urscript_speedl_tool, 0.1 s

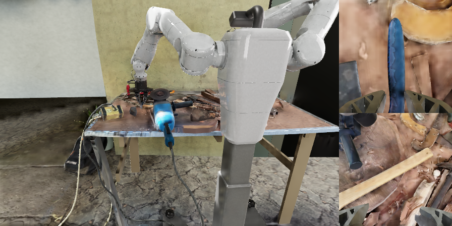R 294 96 1112, -60 79 13, 11 -8 99, 49. L -180 338 1159, -2 98 18, 100 1 6, 17. Camera 402, 0 33 94, 100 0 0

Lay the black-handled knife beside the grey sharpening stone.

speedl(in_tool([0.000, 0.000, 0.000, 0.00, 0.00, 0.00]), a=5) # right
rq_move(92) # right
speedl(in_tool([-0.007, -0.004, 0.036, 0.12, 0.00, -0.71]), a=5) # left
rq_move(255) # left
